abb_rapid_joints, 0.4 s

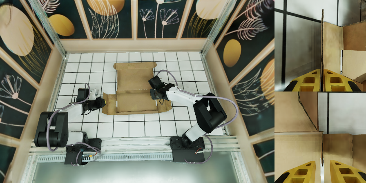R joints 36 90 52 -28 14 29, 307 -144 67, 45 0 -89, 3 -100 1, 19. L joints -2 78 23 -4 29 -21, 263 207 36, 42 -52 -74, 3 -81 59, 1. Camera -165 5 951, 49 -2 -87, -2 -100 1
T_ROB_R: MoveAbsJ [35.5,90.5,52.2,-28.5,13.9,29.4], vmax, fine, tool0;
T_ROB_R: g_MoveTo 18.9;
T_ROB_L: MoveAbsJ [-2.5,77.7,23.0,-4.1,29.5,-20.6], vmax, fine, tool0;
T_ROB_L: g_MoveTo 1.2;

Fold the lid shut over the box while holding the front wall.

T_ROB_R: MoveAbsJ [24.3,75.9,45.1,-30.2,-0.9,24.6], vmax, fine, tool0;
T_ROB_R: g_MoveTo 27.2;
T_ROB_L: g_MoveTo 0.0;
